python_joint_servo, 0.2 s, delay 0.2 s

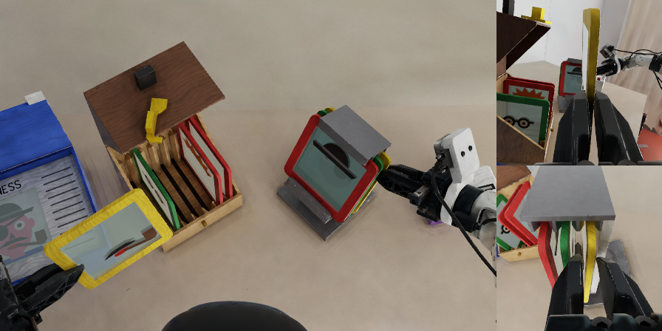R joints -43 -60 21 26 65 33 49, 374 -163 124, 50 78 -37, 66 -62 -42, 12. L joints 23 42 45 -23 -67 22 -69, 188 200 207, 60 -78 18, -80 -57 17, 5. Camera -3 -3 859, 45 3 -89, 7 -100 1
right.servo_j([-0.756, -1.049, 0.373, 0.459, 1.130, 0.581, 0.858])
right.gripper.move(0.012)
left.servo_j([0.406, 0.736, 0.781, -0.402, -1.176, 0.382, -1.202])
left.gripper.move(0.005)

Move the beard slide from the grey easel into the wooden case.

right.servo_j([-0.772, -1.039, 0.382, 0.474, 1.119, 0.579, 0.867])
right.gripper.move(0.000)
left.gripper.move(0.000)
